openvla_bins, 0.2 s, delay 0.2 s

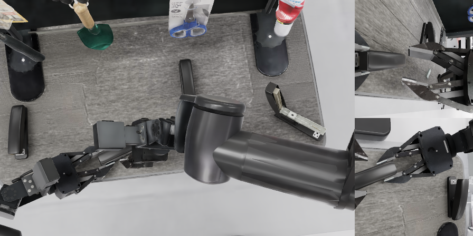R -103 64 870, -52 20 83, -5 -98 20, 45. L -163 92 921, 81 -32 50, 45 88 -16, 29. Camera 942, 0 -19 -98

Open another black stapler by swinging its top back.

122 129 127 130 130 112 111 128 128 128 128 128 128 0
